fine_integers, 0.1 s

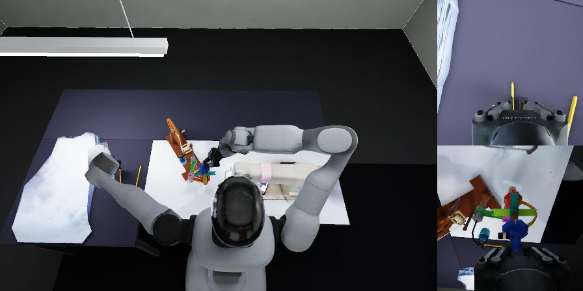R 336 121 350, -1 53 -85, -100 -7 -4, 19. L 459 676 31, 18 3 -98, 25 -97 1, 12. Camera -170 42 1427, 50 1 -87, 1 -100 0
33611,12076,35010,-19827,18204,5264,1892,45905,67596,3114,-30955,-3925,-2825,1221

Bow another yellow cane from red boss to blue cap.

33611,12076,35010,-19839,18204,5243,0,45721,68211,1538,-30858,-3937,-2742,1268
